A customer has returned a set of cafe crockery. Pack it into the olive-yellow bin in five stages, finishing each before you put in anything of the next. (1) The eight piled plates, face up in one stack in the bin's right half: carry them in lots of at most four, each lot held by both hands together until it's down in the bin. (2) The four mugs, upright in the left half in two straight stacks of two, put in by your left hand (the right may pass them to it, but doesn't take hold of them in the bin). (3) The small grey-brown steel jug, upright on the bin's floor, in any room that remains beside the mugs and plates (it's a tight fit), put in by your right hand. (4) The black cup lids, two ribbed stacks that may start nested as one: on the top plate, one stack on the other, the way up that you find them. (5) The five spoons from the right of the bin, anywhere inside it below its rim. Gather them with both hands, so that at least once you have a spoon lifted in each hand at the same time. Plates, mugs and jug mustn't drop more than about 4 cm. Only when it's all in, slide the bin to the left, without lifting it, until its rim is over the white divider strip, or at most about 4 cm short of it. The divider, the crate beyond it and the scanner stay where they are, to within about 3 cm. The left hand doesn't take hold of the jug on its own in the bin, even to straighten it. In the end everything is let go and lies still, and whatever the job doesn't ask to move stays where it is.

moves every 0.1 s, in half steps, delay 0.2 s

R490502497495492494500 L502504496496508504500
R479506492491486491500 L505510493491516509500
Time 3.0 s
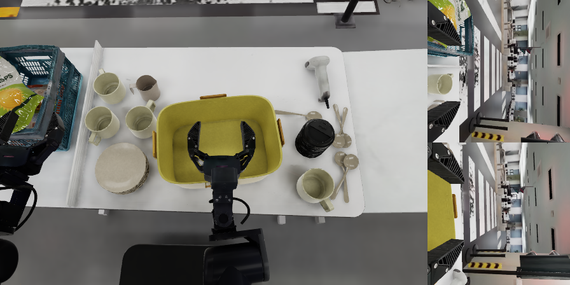C570 R496654326499503600600506501096e511628181 L388643329506511599600501494097e383627179

R460508484482472482500e588486495 L504518485484530520500e392474504
R441512476473460473500e621482503 L510524481479542526500e364464511
R431504473473454469500 L510528477477548531500
R425506472473452471500 L511526475475550531500
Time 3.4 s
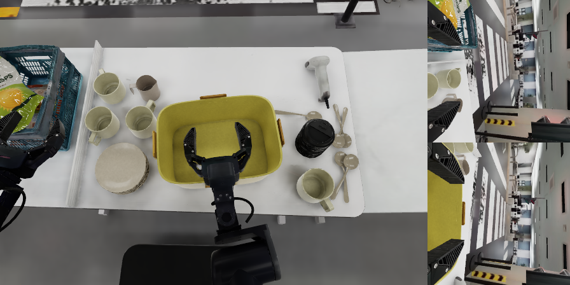C570 R487659323478522595597492524096e524626183 L391649325528527592594513467097e365622182

R427504476473452469500 L508528477475550533500
R429502477473452469500 L508524481475550531500
R427498478473452469500 L508526479475550531500
R429502479473452469500 L506526479475550531500
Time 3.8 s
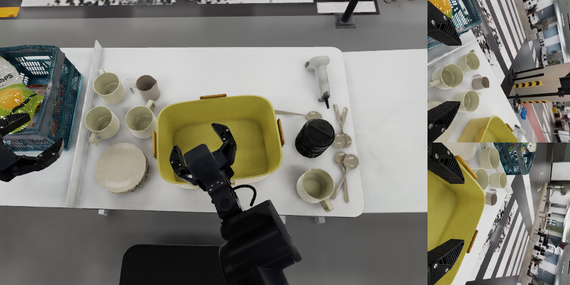C570 R475663317458547578582483555096e538625193 L394655320549549572574521436097e346614191

R428498482474452469500 L508530479475552531500
R428500484474452469500 L508528481475552531500
R428502482473450469500 L508530479475550533500
R432506483472450467500 L510530479475550533500
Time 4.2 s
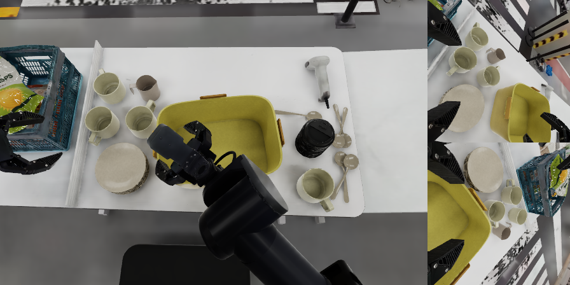C570 R460666310449573546553484583096e544625223 L396661315557572539538518409097e332603210

R438506487474454469500 L510530479475550529500
R438506487477456470500 L510526483477546527500
R457508493483468476500 L511518491484534520500
R474504501490478483500 L510510495491522511500
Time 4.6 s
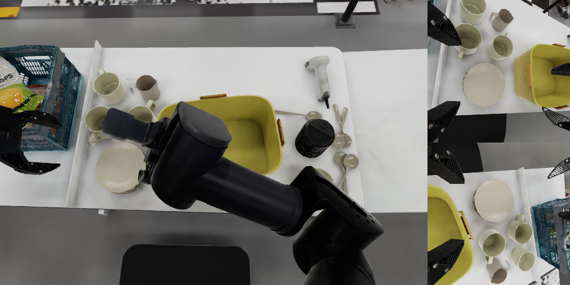C570 R447668304457590511519497598096e538617255 L397667309546589504500504400097e330599228

R492504499495490490500 L502506498495510507500
R498500504
hold
hold
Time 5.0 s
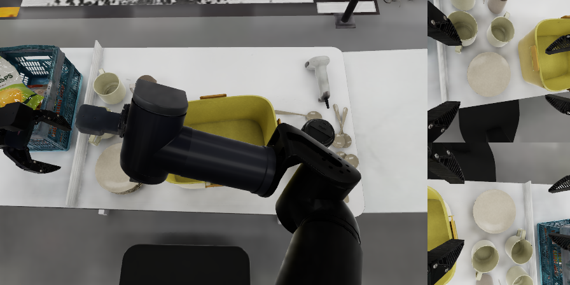C570 R444668304463593504510500600096e532610267 L398669308542591496490500400097e332601235

hold
R493504493502510504493 L502502504500510502493
R486506483503518508493 L505504508502518502493
R469514459502530522477 L510510517502534504477
R477508470501526514480 L505508512500526504480
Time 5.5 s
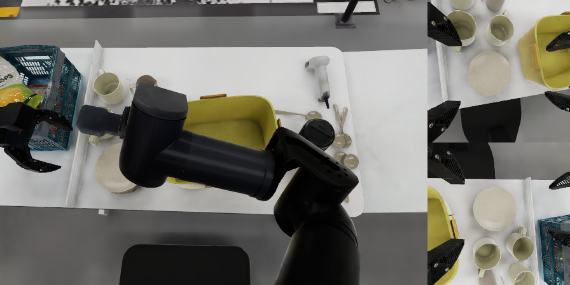C570 R443669303461592508516498599092e532613264 L399669309540591494484500401092e334601237

R477512454497534512485e501522470 L508508517503530506486
R484518478507548513475e493546430 L509526523503542508475
R479540458506556517479e489572376 L515544531503544508479
R489572451500552514468e496564374 L510566533503534510468
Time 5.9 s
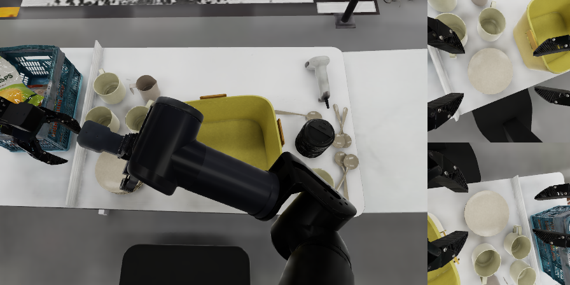C570 R438672298455587520536497593068e531621253 L401672312533593485457501410068e339604245

R503594453493538507478e505540399 L510578533505528508478
R506590465492532499481 L511580529505528508481
R499580470493532495490 L511574527503530508490
R487556471492524497494 L508550521502522504494
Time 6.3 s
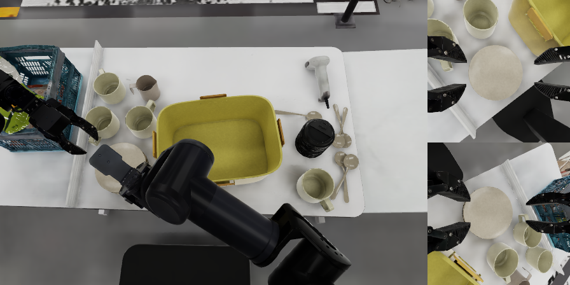C570 R437689291461585535565498576034e528631234 L404689319522596481434501425035e351607256

R492538479494516497500e480508480 L504532516502514504500
R497516494498510500500e498502498 L499514508500508502500
R500506496 L502504502
hold
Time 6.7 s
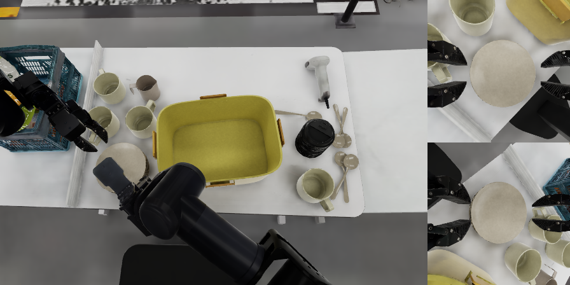C570 R435696288465586537573500569031e524634228 L405695322519596480427500432031e358608262

hold
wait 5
R502508500498500498500 L502508502507500507507
R502518500 L500516502516500514507
R500532500495500494500 L504536496513500513510
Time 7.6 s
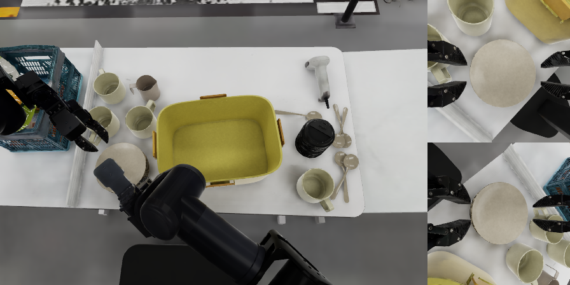C570 R435696288466587536573500569031e524634228 L404695323516597483427500431032e358608262

R500538498493498493500 L501546494509500509507
R498526498495498494500e497496526 L501534494505500506505
R500520502496500496500e501494528 L499528494
R500524504497500494500 L498528498
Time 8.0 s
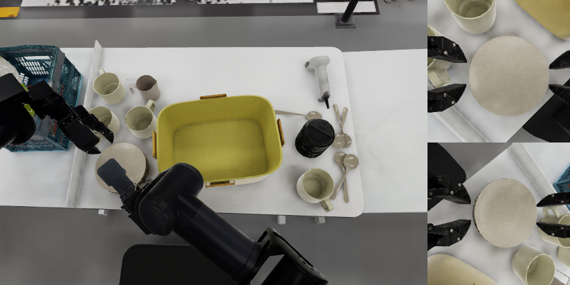C570 R435702287469589533573501569031e522634230 L405702323510599490427500431042e358611260

R502524502497500494500 L495530494
R496516498 L498524496
R496510500498498498500 L498516496
R496508500e502494520 L498514498
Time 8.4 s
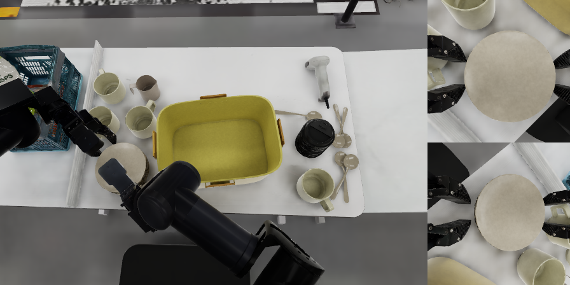C570 R436707288471591531573500568031e522633233 L405707323510599491427501431042e360612260

R496510500e506494519 L498516498
R504516504 L498516498
R502512500 L498512498
R500508500 L496510500
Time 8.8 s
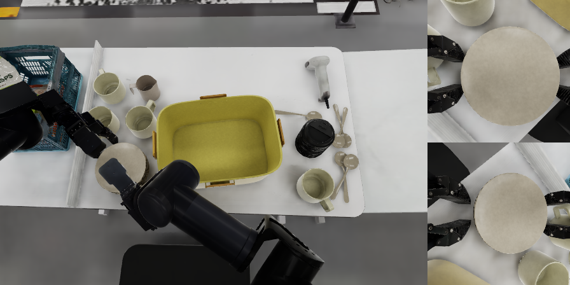C570 R436709288472591530573500569031e522632236 L405710323510599490427500431042e362612260

R498508500 L498508500
R500506500 L498506500
R502506498 L498504498
R504506496 L496504498
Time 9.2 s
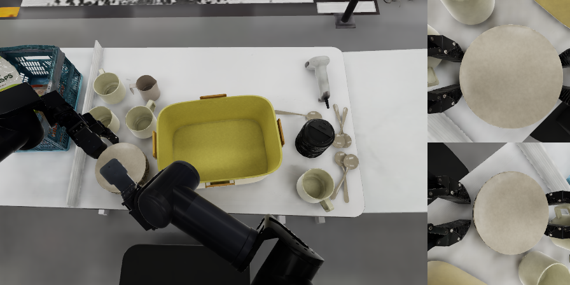C570 R435710288471591530573500569031e522632236 L405711323510599490427501431043e362612261

R504506496 L496504498
R504506496 L496504498
R504506496 L496504498
R504506496 L496504496
R504506496 L496504496
R502500496 L498496498496500498500
R502492498 L498486498491500495500
R500480498 L498470500489500489489
R496468502 L499458506489500487489
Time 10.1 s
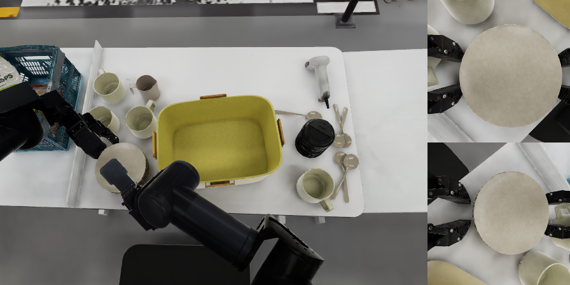C570 R436710288472591530572500569031e522632236 L405710322511599487427499432043e363612262

R490472505 L498466504491500491490
R489482507 L504478502495498494495
R489492509e499492524 L508490497
R491494511e501490528 L510496495
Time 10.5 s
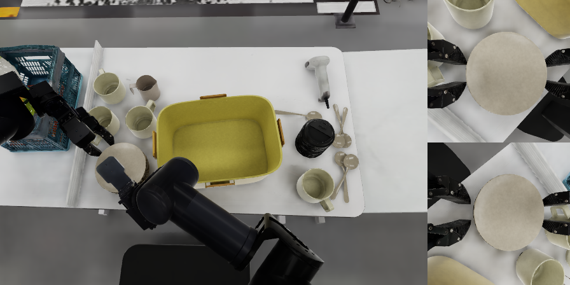C570 R435705288472591530572500569031e522632237 L405704322518596481427500431031e363610264

R497498510 L505500491
R492496503 L503498492500502500500
R485494496 L495496487
R479490488 L490494483
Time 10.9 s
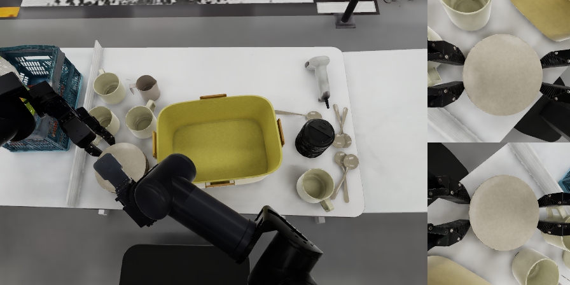C570 R434704289472591530572500569031e521631239 L406704321518596481427500431031e362610262

R472490483e489500507 L486492479
R470488481e489498509 L486492477
R472490483 L483494476
R470492481 L483494474
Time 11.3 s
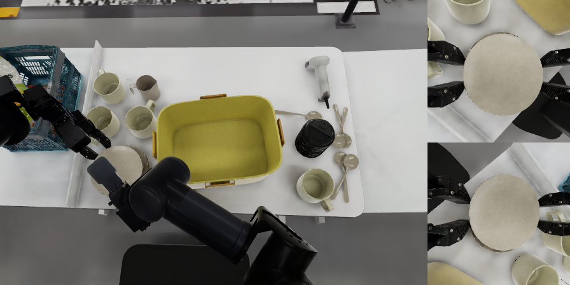C570 R431703286473592529573500569031e519632239 L402703317518597481427500432031e357610259

R470494481 L486496477
R474494485 L490496481
R485496492 L495496490
R493496495e503494514 L500498498
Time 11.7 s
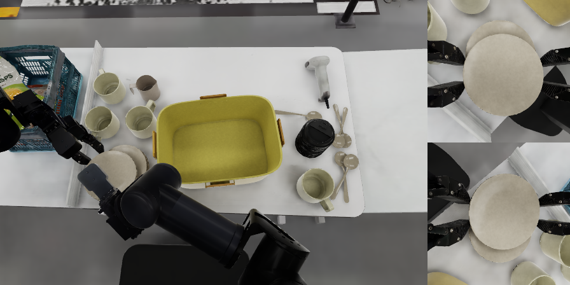C570 R427703282472592529572500569031e517632238 L398702313518597481427500432031e353610256

R499498494e512494515 L498498504
R508502495 L495496509
R507502491 L493496511
R505504493 L497500510
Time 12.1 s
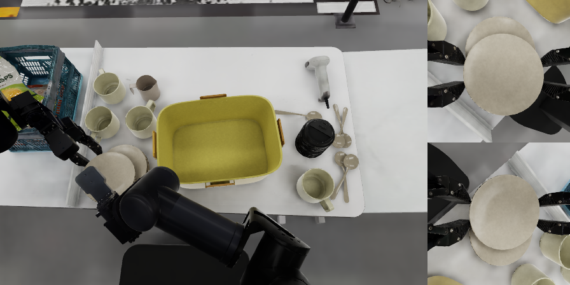C570 R427703281472591530573500569031e518632239 L397702313518596480427500432031e353610256

R504508496 L499504508
R504508498 L501506506
R502508498 L503504506
R500506500e503494514 L502500504
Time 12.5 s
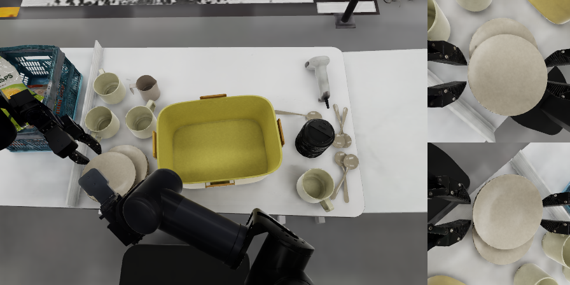C570 R428704280472591530572500569031e520632239 L396704315518596480427500432031e354609257

R502502500e503494514
hold
hold
hold
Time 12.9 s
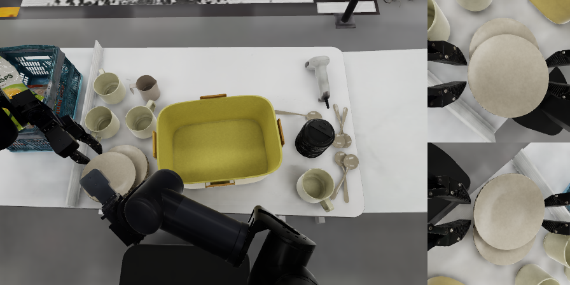C570 R428704280472591530573500569031e521631240 L397704315518596480427500432031e354610257

hold
R496500500 L502498500
R492500503 L504498496
R487500507 L507498491
R483500512 L508500485
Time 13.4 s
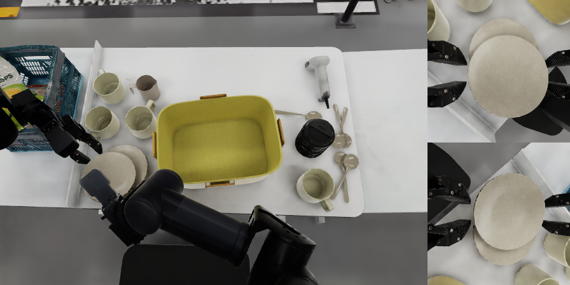C570 R428704280472591530572500569031e520631240 L397703315518596481427501432031e354610257

R485496514498502498500 L512502485
R490494515 L513504487
R488490519e492492523 L511502489
R488486521e497490525 L513500487
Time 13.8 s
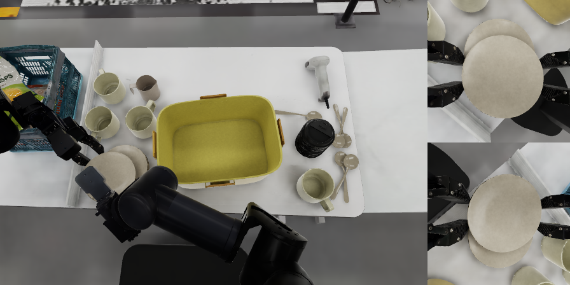C570 R425705282473592528572500569031e517631242 L399703314518597481427500431031e353610256

R488478521506502503500 L513490487498504496500
R488470519507502507500 L517482488498504496500
R488460517511502511500 L517472492
R488456517513502513500 L519466492497502494500
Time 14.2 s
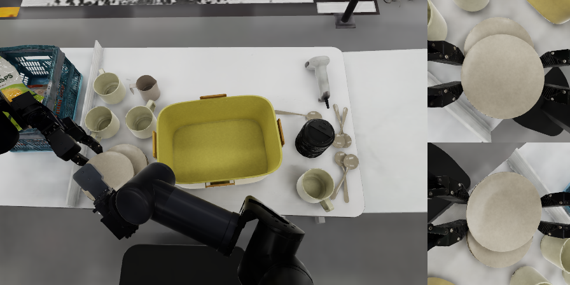C570 R425703283473592529572500569031e518630244 L397702313517597481427499431031e352610255

R485462512511502513500 L517474492497502494500
R487472509507502511500 L518480496
R490482505505502508500e511494507 L517488494
R491488507e505496510 L516494496
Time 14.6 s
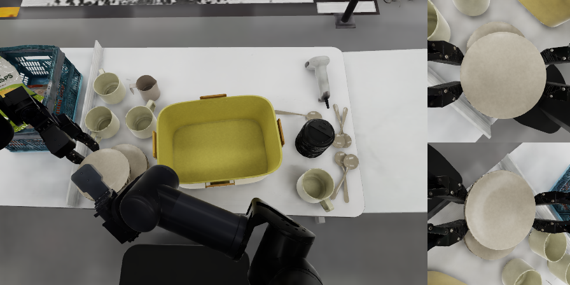C570 R424697284468588535573499569031e521630243 L398697313517597481427499432031e350609254

R491492507 L512498497
R491492511 L512498495
R493494509 L508500495
R495496507 L504500496
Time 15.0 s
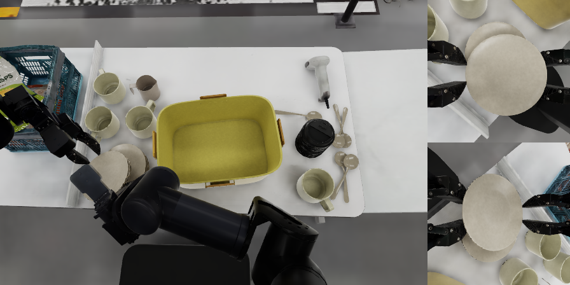C570 R423696285466587536573500569031e522629244 L399696313519596480427500432031e350609254

R496498504
R500500504
hold
hold
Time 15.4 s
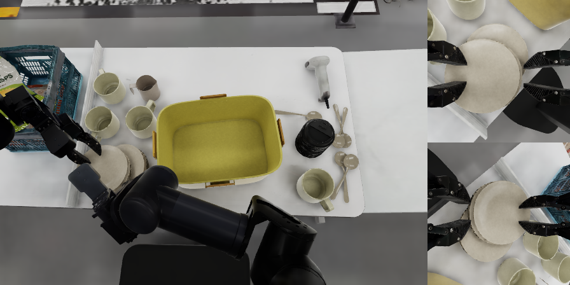C570 R422696285466587537573500568031e522629244 L400696312519596480426501432031e350609254

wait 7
R502498500 L500496500
L500492500
R506496495 L500482502
R507494493 L500474502
R515496492498492498500 L492476505502494500500
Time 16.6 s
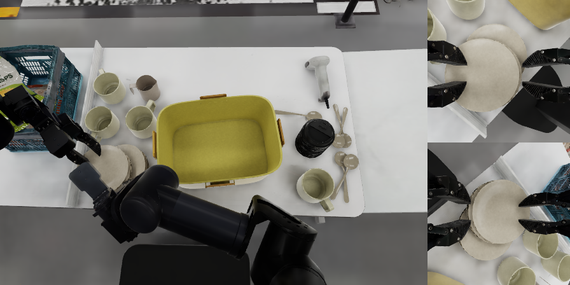C570 R423695286466586537573500568031e523629244 L400694312519596480427500432031e349608254

R519498494498486498500 L485480506500488498500
R528496501498478496500 L470488503498478496500
R530498497497472494500 L464496506498472496500
R525496503500480496500 L472500505500478498500
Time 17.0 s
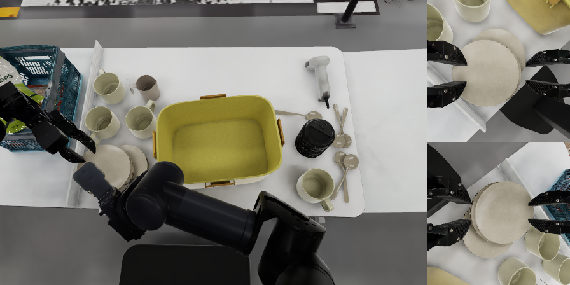C570 R427695284464588531566501575031e526627247 L396690313522596481433500426031e346607251

R520498502500484496500 L480500504500484498500
R518500498500482496500 L482498504500486498500
R516500500500484498500 L482500504500486498500
R514500499500488498500 L486500503500488498500
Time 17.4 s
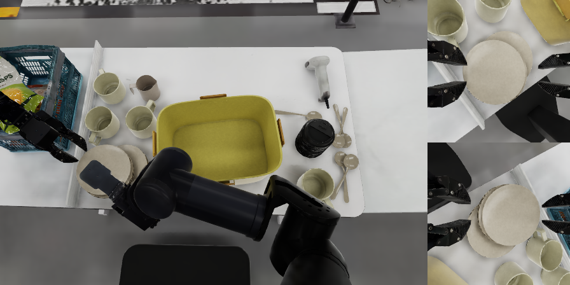C570 R431695285462589525555500583031e531623252 L391690313525595483445500417031e343606248

R512500497500490498500 L488500503498490498500
R506500497500494498500 L494498503500494498500
R508500499500492498500 L492500503500492500500
R510500495498490498500 L488500503500490498500
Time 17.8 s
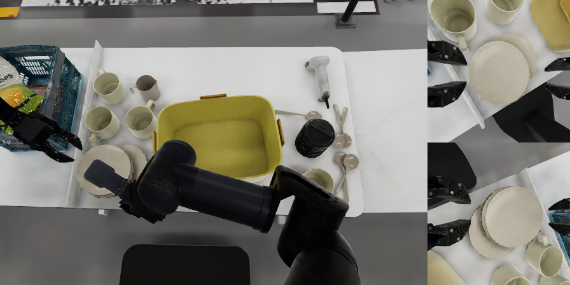C570 R433695285461589522550500587031e533620255 L388690314528595484451500413031e341606246

R512502499500492498500 L490500503500492498500
R506500497 L494500503
R502500498
hold
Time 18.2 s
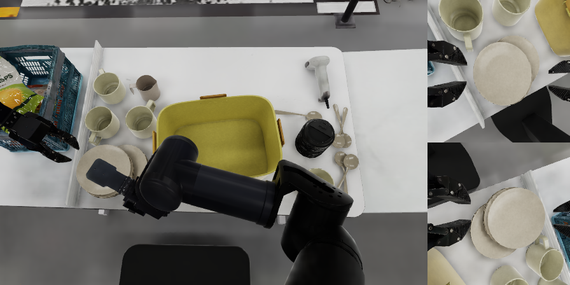C570 R435695285461590520545500589031e534618257 L386691314529595485455499411031e341606245

R500502496
R500502496
R500500496
hold
hold
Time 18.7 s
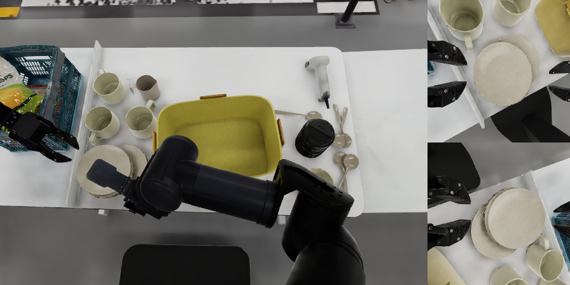C570 R435695285461590520545500589031e534618257 L386690314529595485455500411031e341606245

R502506500 L502502500505500506500
R506510503498500496500 L504506498507500511500
R511518509497500494500 L509512491508502519500
R510522515500500496500 L511516489511502523500
R507526509 L515524488505502513500
R504526502 L513530489503502506500
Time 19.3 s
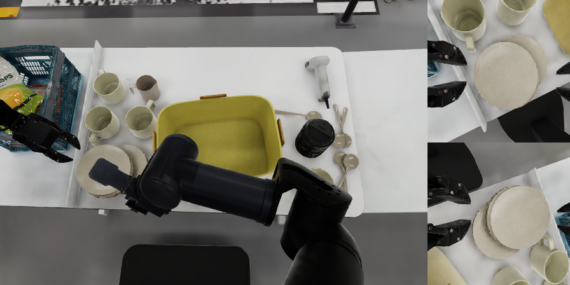C570 R437698286463591519545500589031e533618257 L387692314516598493456500410031e341607244

R502522500 L505530493
R502520500 L505528491
R500512498498500498500 L507520491
R498504498 L509514491
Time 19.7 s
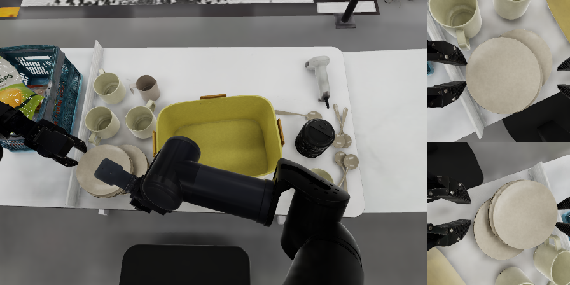C570 R437702287463591519545500589031e533618258 L389698313514599494455501411031e342609243

L515510490
R500500504 L519510488498500498500
R498500502 L521512488
R498500502500500498500 L519510488
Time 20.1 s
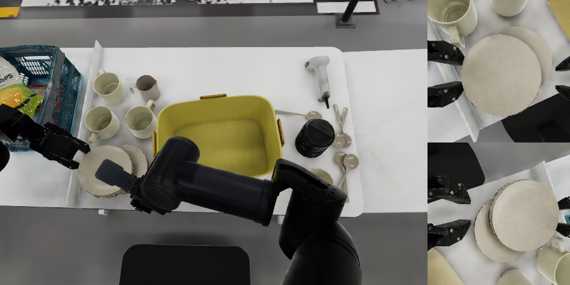C570 R437703286464592518544500590031e532618258 L392700311514599494455501411031e343610243

L513508491
L511506491
R500502502 L511508491
L513508491498502498500
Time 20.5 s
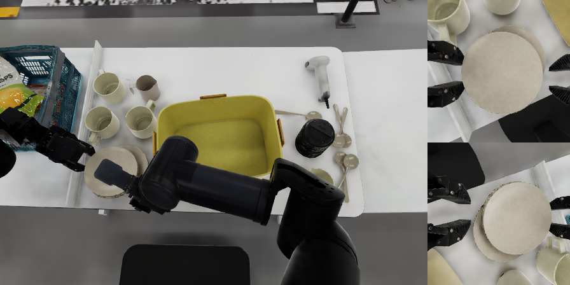C570 R437703286464592518544500590031e532618258 L395701310515599493456500410031e344612242

L511506491
R498500500498500496500 L505506493495500490500
R498502500497500494500 L504508496490500481500
R496500502498500496500 L494508501490500483500
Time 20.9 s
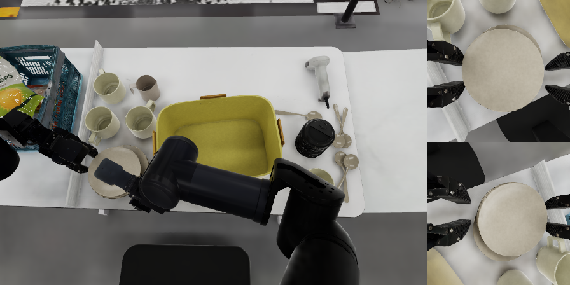C570 R437704286466592517544500590031e531619258 L398702309518598491455500411031e345612243

R502502500497500494500 L490506505492500485500
R502500502 L494502505497500492500
L492502505
hold
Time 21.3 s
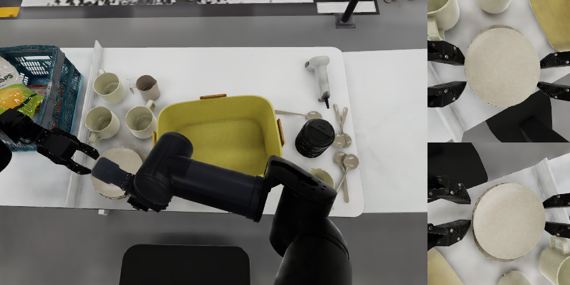C570 R437703287468593516544500590031e529619259 L397703308529595485455500411031e346612244

hold
hold
hold
hold
R500500502500504500500 L501500508500502500500
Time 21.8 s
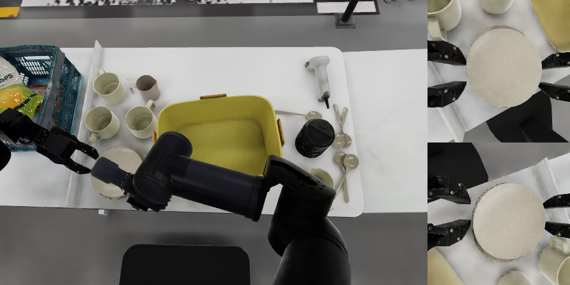C570 R437703287469594516545500590031e528619259 L397703308529595486455500411031e346612244

R500502504500506500500 L503500514500506500500
R500504504498508502500 L506502517498510500500
R501504508500512502500 L506504519498510500500
R499502510500508500500 L507502511
R494502505 L508502501
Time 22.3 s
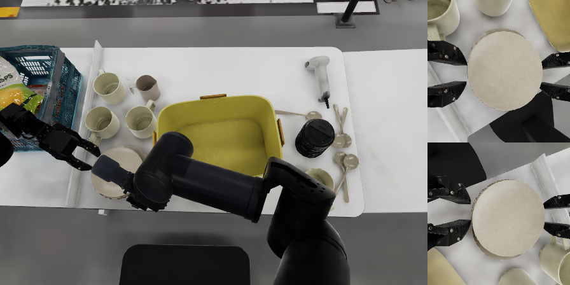C570 R437704288469593518550500587031e528620258 L398703312528595484450500413031e348612247

R491498507 L509502493
R493498507 L511502493
R490496503 L507502489500502500500
R488494499 L504500485
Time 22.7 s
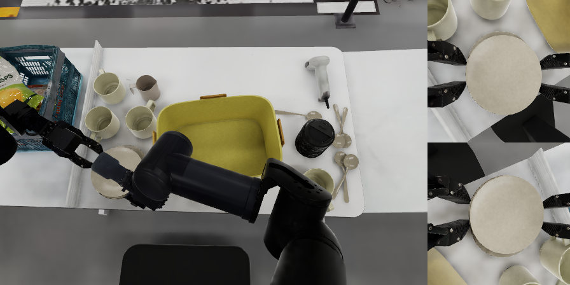C570 R436704289469594518550500586031e527620258 L400703313528595484450500414031e349612248

R485492490 L498498478
R480490482 L495496474
R475490476 L493496471
R475490476 L493498471
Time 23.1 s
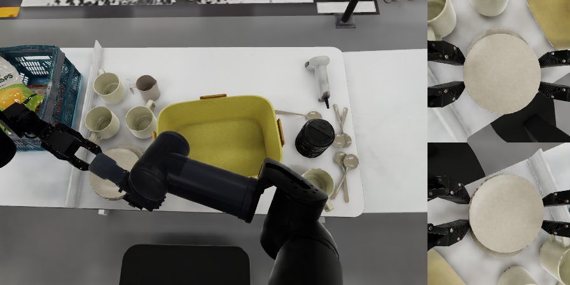C570 R435704287470594518551500586031e525621258 L398703310527595484449500414031e347612246

R482492486 L498500478
R487494491 L500500484
R487494493 L502500486
R491494493 L499500490
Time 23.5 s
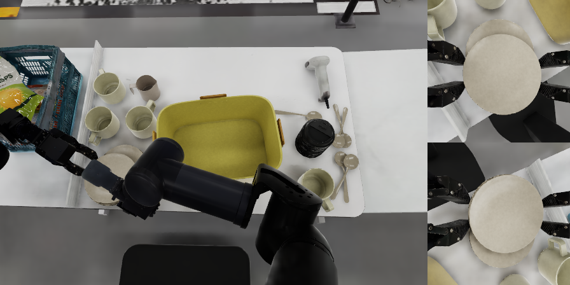C570 R432703284470594518550500586031e524622256 L396702306527595485449500414031e345611243

R495496494e507494507 L497500494
R504498496e513492507 L494500499
R512500497 L492500503
R510502495 L490500505
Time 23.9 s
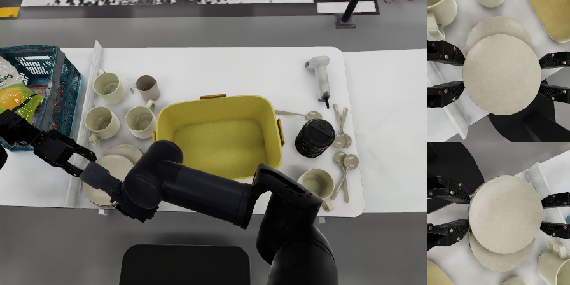C570 R432703283469593518551500586031e524622257 L396703306528595484449500414031e344611243

R508506495 L493502507
R508510497 L497506506
R508510499 L500506504
R506508499 L502506502
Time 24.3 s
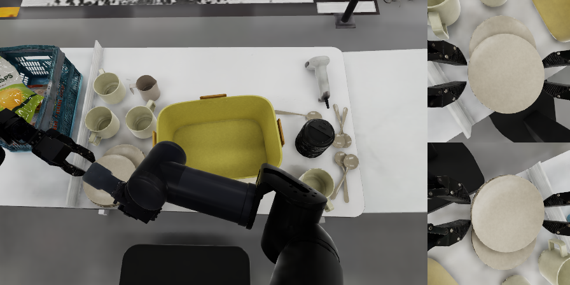C570 R433703283469593518550500586031e526622257 L394703307528595484449500414031e344611244

R504504500
R504502500
hold
hold
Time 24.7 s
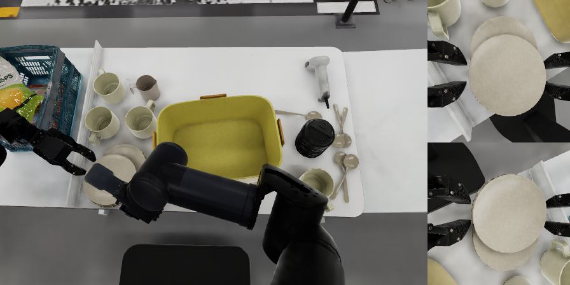C570 R433704282469593518550500586031e526622256 L394704307528595484449500414031e345611244

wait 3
R498502500 L502500498
R494502503 L506500495
R489500507 L509500493
R483498510 L513502491
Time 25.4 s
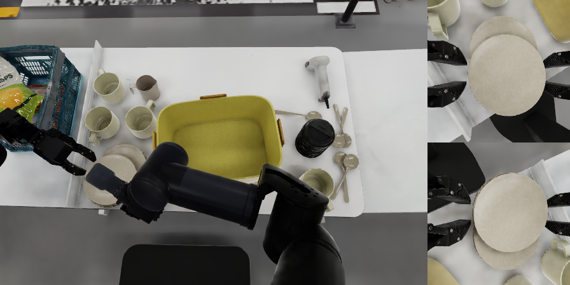C570 R434704283469594518551500586030e526622257 L395704307528595484449500414031e345611244

R483496512 L515502488
R485494512 L517502488
R485492512 L517502488500502500500
R481490514 L519500486
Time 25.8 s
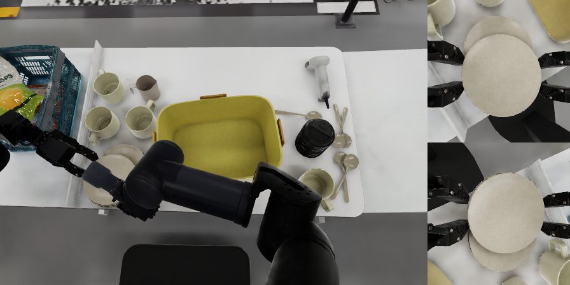C570 R431705284470594517550500586030e523622258 L397704306527595485449500414031e345612243

R482482516 L519496486
R482476516 L519490486
R482468516504502504500 L519482488
R479462514505502506500 L519478490
